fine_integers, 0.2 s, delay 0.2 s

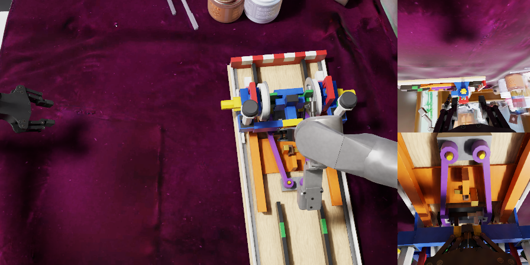R 481 -166 78, 36 5 -93, -14 99 0, 0. L 471 331 144, 15 -69 -70, 98 22 0, 33. Camera 126 13 1113, 32 2 -95, 6 -100 0
48146,-16609,7762,-2007,27602,313,0,47118,33115,14365,15333,19110,-6426,3339

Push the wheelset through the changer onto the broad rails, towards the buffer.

50282,-16235,8105,-2024,27358,391,0,47146,33106,14382,15333,19118,-6442,3368
